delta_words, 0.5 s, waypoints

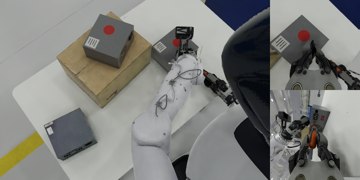R 313 1020 451, -66 0 76, 14 98 12, 24. L 214 975 557, 17 64 75, 99 -13 -11, 0. Camera 1082, 0 93 36, 100 0 0

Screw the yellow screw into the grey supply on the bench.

R right 10 near 11 tipaway 0 close 24 L left 1 near 3 tipnear 1
